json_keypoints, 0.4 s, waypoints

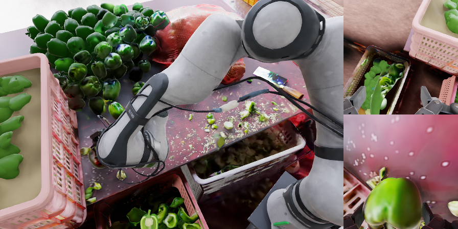R 567 -56 397, 39 49 -78, -88 -6 -47, 89. L 347 447 754, 48 1 -88, -1 -100 -2, 89. Camera 155 -11 1138, 41 -40 -82, -69 -73 1
{"right": {"points": [520.8, -114.2, 490.5, 615.2, -52.3, 422.4, 519.3, -59.3, 370.7]}, "left": {"points": [289.1, 445.2, 859.4, 346.8, 392.4, 753.3, 347.4, 501.5, 755.5]}}

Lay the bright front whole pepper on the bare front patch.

{"right": {"points": [505.0, -142.7, 546.3, 601.8, -92.3, 472.3, 503.0, -88.3, 426.2]}}
